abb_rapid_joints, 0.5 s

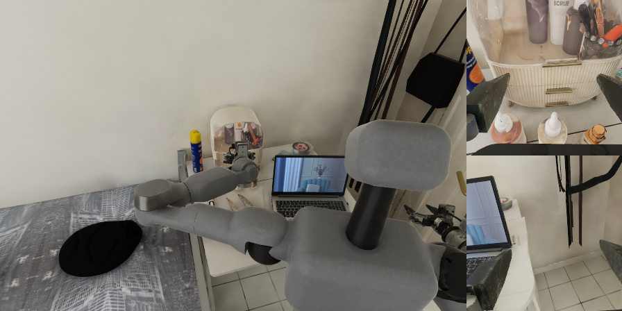R joints -98 65 73 133 39 -35 -25, 416 -338 215, 92 25 -29, 25 -97 -3, 88. L joints -19 -9 60 -122 -100 5 -56, 573 399 239, 88 25 -41, 27 -96 -1, 85. Camera -441 213 1046, 77 16 -62, 20 -98 0
T_ROB_R: MoveAbsJ [-98.3,65.3,73.2,133.5,38.5,-34.7,-25.4], vmax, fine, tool0;
T_ROB_R: g_MoveTo 88.2;
T_ROB_L: MoveAbsJ [-18.7,-9.4,60.4,-122.2,-99.7,5.2,-56.4], vmax, fine, tool0;
T_ROB_L: g_MoveTo 84.5;

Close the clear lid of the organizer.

T_ROB_L: MoveAbsJ [-24.8,1.9,55.0,-131.3,-110.0,18.0,-52.5], vmax, fine, tool0;
T_ROB_L: g_MoveTo 85.4;
